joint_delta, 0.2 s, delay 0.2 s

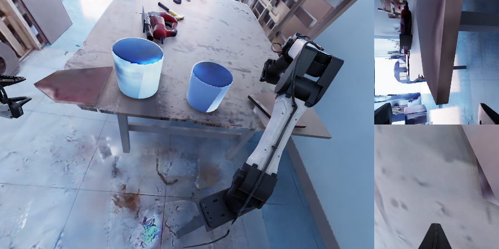R joints -46 143 131 -51 -7 76, 426 -721 79, 40 -24 -88, -77 44 -47, 0. L joints 5 142 81 33 58 110, 553 219 26, 54 -80 -25, -21 16 -97, 71. Camera -28 -34 507, 51 -39 -77, -37 -91 21

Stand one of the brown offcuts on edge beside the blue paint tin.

R497558572463511523500 L486544549496525528499
